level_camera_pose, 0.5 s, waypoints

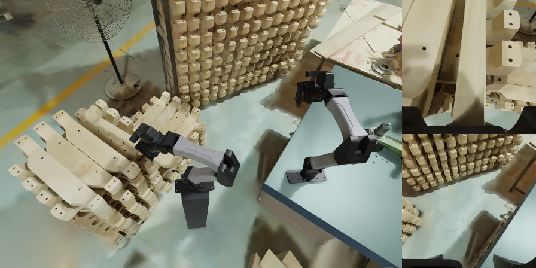R 536 876 775, -4 67 74, 100 -1 7, 74. L -233 945 496, -60 73 33, 46 -2 89, 41. Camera 1109, 1 84 54, 100 -1 0
R634719444496567574600499507074 L442736374440573533546498589041

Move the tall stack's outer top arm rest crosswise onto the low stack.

L439737373437571530546503589000
